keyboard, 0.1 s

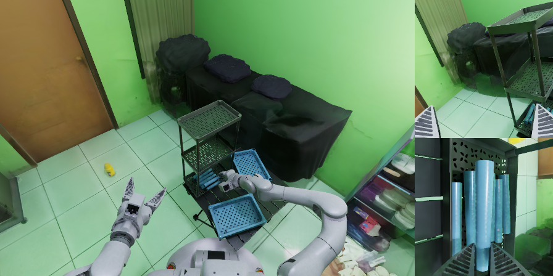R 100 1103 734, -42 70 57, -42 -71 57, 16. L -208 701 428, 6 34 94, 95 27 -16, 119. Camera 1187, 2 72 70, 100 -2 0

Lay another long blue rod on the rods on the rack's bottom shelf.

R> a2 f1 w6 x15
